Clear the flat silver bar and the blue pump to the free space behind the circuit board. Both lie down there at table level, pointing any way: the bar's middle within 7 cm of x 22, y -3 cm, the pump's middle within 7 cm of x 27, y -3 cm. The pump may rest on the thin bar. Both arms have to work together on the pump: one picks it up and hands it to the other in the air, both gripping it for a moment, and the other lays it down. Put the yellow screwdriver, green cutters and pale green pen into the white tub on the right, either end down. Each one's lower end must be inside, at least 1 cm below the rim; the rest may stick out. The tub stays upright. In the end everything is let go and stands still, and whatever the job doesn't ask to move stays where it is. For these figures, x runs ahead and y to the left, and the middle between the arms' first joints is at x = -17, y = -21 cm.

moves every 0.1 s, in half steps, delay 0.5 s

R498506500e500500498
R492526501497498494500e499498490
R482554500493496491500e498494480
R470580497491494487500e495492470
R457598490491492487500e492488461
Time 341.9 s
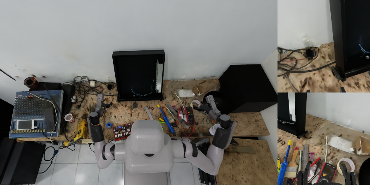C560 R615768376467560573591499541070e617771263 L425800396516559579598502479071e433789270

R444610484489492487500e491484453
R433618473489492489500e491480449
R420616462491490493500e488474445
R413614451494490497500e488470443
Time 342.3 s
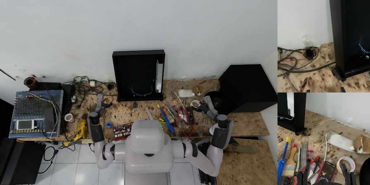C560 R613777377470564571590494543070e616770259 L425800396516559579598502479071e433789270

R406604441494494501500e488464443
R403592431494498505500e488462445
R404576425495500509500e489460447
R412560424495504513500e489458453
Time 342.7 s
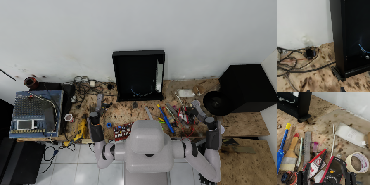C560 R603796374473569567588488547070e615767251 L425800396516559579598502479071e433789270

R422546427495506513500e490460459
R435534434495508513500e490462465
R448524445495510511500e491468473
R462516458495508509500e494476481
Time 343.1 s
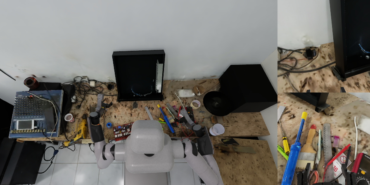C560 R585814364472570566586489549070e613760241 L425800396516559579598502479071e433789270

R475508472497504506500e497484488
R491504487e497492494
R497500494
hold
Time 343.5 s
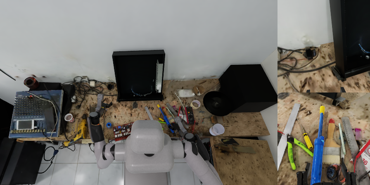C560 R572822352470568567590496544070e611753233 L425800396516559579598502479071e433789270

hold
hold
hold
R503510508500500500468
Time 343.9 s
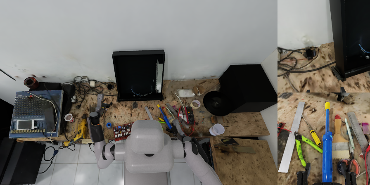C560 R568824347470569566591500542070e610750231 L425800396516559579598502479071e433789270

R505520514500498500468
R501514512500498500480
R499516506
R498526500
R500520500
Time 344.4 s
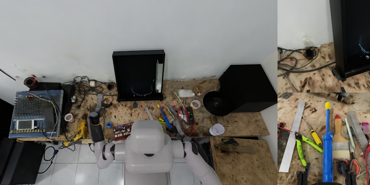C560 R568824347470569566591500542059e610750231 L425800396516559579598502479071e433789270

R500520500
R500526502
R500524500
R500510502500500500461
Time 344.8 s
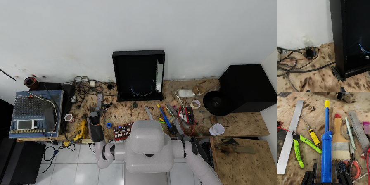C560 R568828349469568566591500542039e611753233 L425800396516559579598502479071e433789270

R500502502502500500461
R500500500502500500475
R500502500500500500475
R500502500500500500475
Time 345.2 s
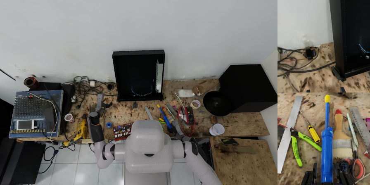C560 R568832348469569566591500542039e610754234 L425800396516559579598502479071e433789270

R496484502500496500490
R492466505498494498490
R478452516498482496490
R462448524497470494490
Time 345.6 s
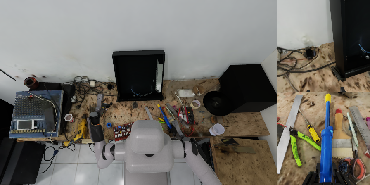C560 R568833349469568566591500542026e610755234 L425800396516559579598502479071e433789270

R457448534499464492490
R454450539499462492490
R454452539497462492490
R452452539497460494490
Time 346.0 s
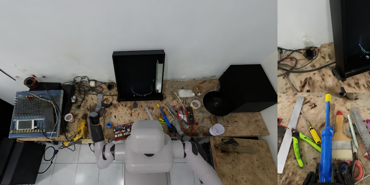C560 R567829349467570564589500546026e613754236 L425800396516559579598502479071e433789270

R452452541499460494490
R456454543499462492490
R456454541499462490490
R456452543501462490490
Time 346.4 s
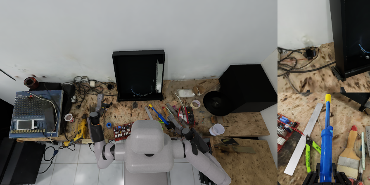C560 R558821353456574551575499566026e622755249 L425800396516559579598502479071e433789270

R456450547501462492490
R457448549501464494490
R464456542502472496490
R471464533502480498490
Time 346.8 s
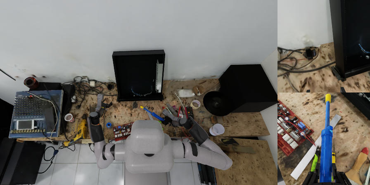C560 R546812359446578531551501586026e630755275 L425800396516559579598502479071e433789270

R486480520502490498490
R495490511
R498496504
R500498502
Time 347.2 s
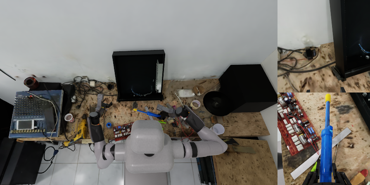C560 R539806364444581516529501596026e630756293 L425800396516559579598502479071e433789270

hold
hold
hold
L511498505502504500500e498500504
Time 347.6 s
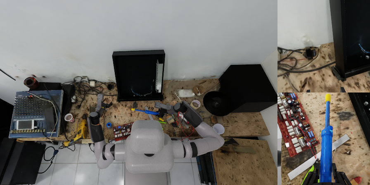C560 R536802368444582513523500597026e628756301 L425800396516559579598502479071e433789270

L544492518504514496500e497500514
L590486533505526493500e493500531
L629474545511538491500e488498543
L663468544513550489500e486496556
L686464533513558491500e483492566
L701462516513566491500e481488574
